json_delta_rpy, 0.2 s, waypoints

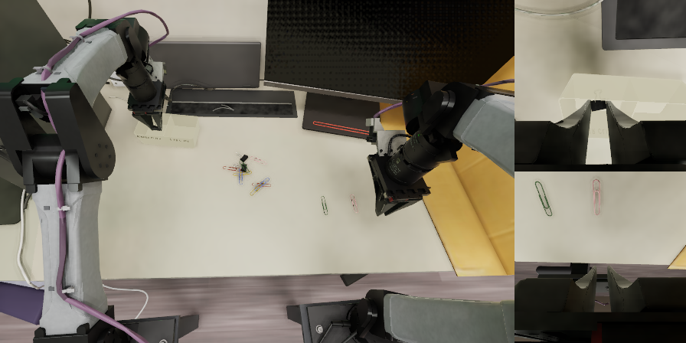R 205 -298 97, -2 0 -100, 0 -100 0, 15. L 502 220 31, 16 -2 -99, -7 -100 0, 20. Camera 57 -5 544, 48 -8 -87, -7 -100 5

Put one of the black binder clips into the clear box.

{"right": {"position": {"x": 13.4, "y": 16.9, "z": -1.2}, "rotation": {"roll": -0.3, "pitch": 0.0, "yaw": -0.3}, "grip": 0.20}, "left": {"position": {"x": 0.7, "y": 0.5, "z": 5.9}, "rotation": {"roll": 0.0, "pitch": -0.6, "yaw": -0.2}, "grip": 0.30}}
